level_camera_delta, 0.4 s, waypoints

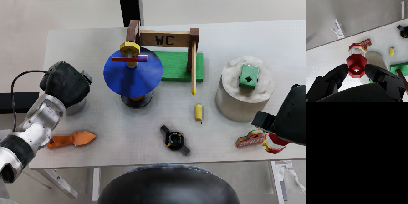R 212 565 232, 7 97 25, -96 0 29, 28, tips -14 68 131, -15 104 129, -50 44 61. L -225 698 392, -32 90 29, 71 3 70, 22, tips 26 71 121, 30 100 126, 53 42 46. Camera 766, -3 89 46, 100 3 0

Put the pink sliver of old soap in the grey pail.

R499501500500500499472t500500500i500500500 L495508499500499501478i500500500
